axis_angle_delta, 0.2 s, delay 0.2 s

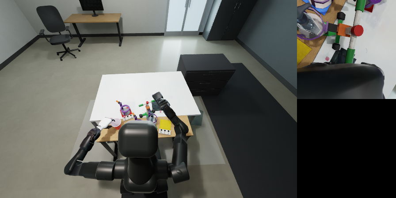R 607 -83 253, 21 27 -94, 76 55 33, 53, tips -55 85 167, -60 154 180, -50 91 113, -69 94 108, -86 95 101. L 406 312 137, 24 -17 -96, 85 -44 29, 44, tips -5 113 152, -4 179 160, 16 107 102, 27 112 103, 43 113 105. Camera -95 -35 1141, 63 1 -78, 2 -100 0

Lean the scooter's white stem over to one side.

right position: 1.4 0.4 0.5; rotation: 0.42 0.74 -0.52 5.0; gripper: 5.0; thumb: 0.0 0.1 0.0; index: 0.0 0.0 0.0
left position: 0.0 0.0 0.0; gripper: 5.0; thumb: 0.0 0.0 0.0; index: 0.0 -0.1 0.0
